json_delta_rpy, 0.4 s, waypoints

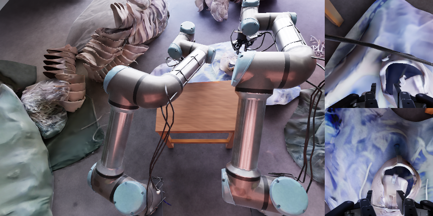R 803 -310 180, -11 -1 -99, -23 97 2, 45. L 738 44 161, -6 14 -99, 89 46 1, 32. Camera 2 3 1145, 43 17 -89, -1 -98 -19

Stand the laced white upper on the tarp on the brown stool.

{"right": {"position": {"x": -8.7, "y": -2.6, "z": -58.8}, "rotation": {"roll": 0.2, "pitch": 0.3, "yaw": 0.1}, "grip": 0.50}, "left": {"position": {"x": -2.6, "y": 10.0, "z": -64.2}, "rotation": {"roll": -0.8, "pitch": 0.9, "yaw": 0.0}, "grip": 0.36}}
